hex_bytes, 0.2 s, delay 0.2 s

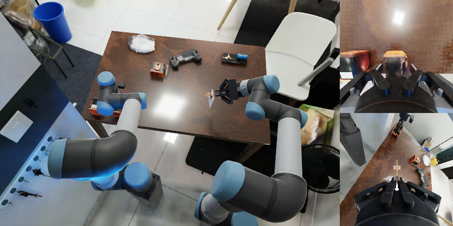R 245 970 604, -60 74 30, -14 -46 88, 4. L -293 1130 604, 0 100 0, 99 0 -15, 82. Camera 1195, 0 89 45, 100 0 0

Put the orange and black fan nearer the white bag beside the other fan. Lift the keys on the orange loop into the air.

81181A7FA82783D760FFF8007FC7FC80080080007D
